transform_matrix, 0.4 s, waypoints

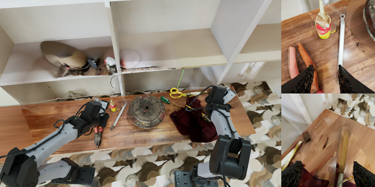R 378 -455 143, 57 -52 -64, -73 -67 -10, 74. L 288 173 103, 58 -21 -79, -30 -95 4, 38. Camera -128 -43 963, 55 2 -83, 4 -100 -1
right matrix: 0.376 -0.733 0.567 0.378 -0.526 -0.673 -0.520 -0.455 0.763 -0.102 -0.638 0.143; gripper: 0.074
left matrix: 0.756 -0.302 0.580 0.288 -0.216 -0.953 -0.214 0.173 0.617 0.036 -0.786 0.103; gripper: 0.038

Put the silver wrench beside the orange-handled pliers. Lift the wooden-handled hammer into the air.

right matrix: 0.235 -0.839 0.491 0.383 -0.594 -0.524 -0.610 -0.483 0.769 -0.149 -0.621 0.102; gripper: 0.073
left matrix: 0.656 -0.354 0.666 0.351 -0.214 -0.934 -0.286 0.106 0.723 0.045 -0.689 0.089; gripper: 0.032
